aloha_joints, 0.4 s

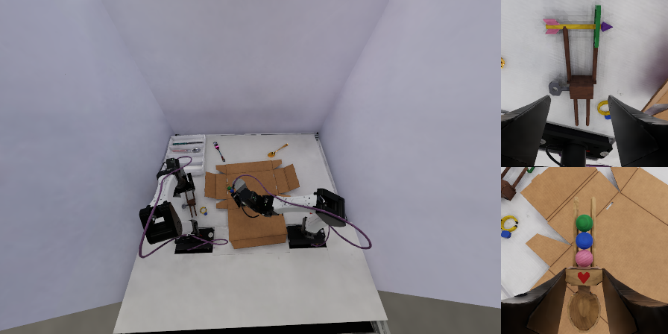R joints 72 88 46 10 25 14, 183 70 129, 63 61 -47, 70 -71 1, 40. L joints 13 76 52 -51 -3 -6, 223 365 94, 24 11 -97, 35 -94 -2, 70. Camera -167 16 957, 54 -3 -84, -3 -100 1
[0.232, 1.328, 0.900, -0.889, -0.048, -0.100, 0.75, 1.264, 1.529, 0.808, 0.166, 0.428, 0.241, 0.43]

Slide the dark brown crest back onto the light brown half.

[0.256, 1.365, 0.857, -0.790, -0.019, -0.085, 0.76, 1.264, 1.529, 0.808, 0.166, 0.428, 0.241, 0.00]
